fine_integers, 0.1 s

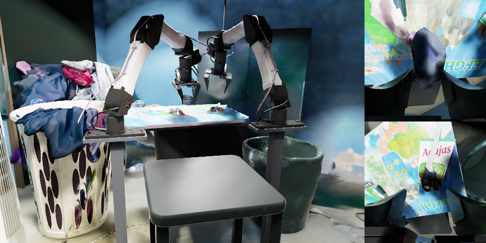R 420 -198 109, 29 0 -96, -36 -93 -11, 86. L 298 -19 78, 22 -7 -97, 5 -99 9, 58. Camera -937 274 286, 95 -20 -24, -21 -98 0
42005,-19764,10858,-29998,5837,-4417,8639,29828,-1855,7797,30401,980,3320,5815

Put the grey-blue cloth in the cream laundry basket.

42005,-19763,10858,-29997,5842,-4417,8659,29727,-1663,10510,29906,1014,3824,1708
